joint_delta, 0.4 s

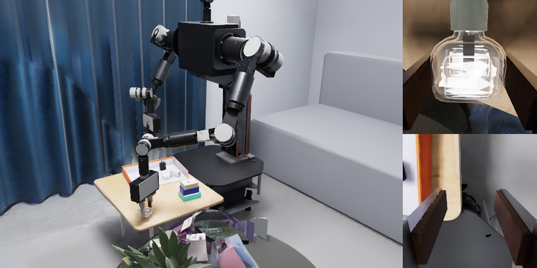R joints 120 -89 -133 -94 23 115 49, 347 -147 132, -1 0 -100, 0 -100 0, 33. L joints -121 -79 142 -64 -31 79 24, 639 373 45, -1 0 -100, -89 -46 1, 43. Torso joints 415. Base. Camera 1196 1643 898, -52 -78 -34, -83 55 0

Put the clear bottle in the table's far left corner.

R500500500500500500500501 L493506501510494490528495 B500500500
